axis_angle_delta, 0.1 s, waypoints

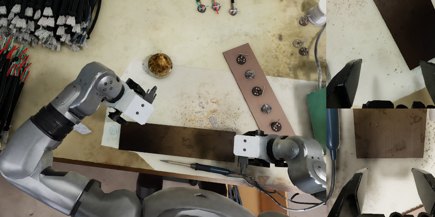R 165 -140 22, -1 29 -96, 100 2 0, 54. L 221 161 74, -14 -29 -95, -88 47 -1, 69. Camera 132 68 610, 19 4 -98, 14 -99 -1

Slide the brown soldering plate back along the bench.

right position: -0.1 0.0 -0.6; rotation: -0.94 0.35 -0.01 0.2; gripper: 5.2
left position: -6.8 -0.8 -1.3; rotation: 0.12 -0.13 -0.99 34.6; gripper: 6.8
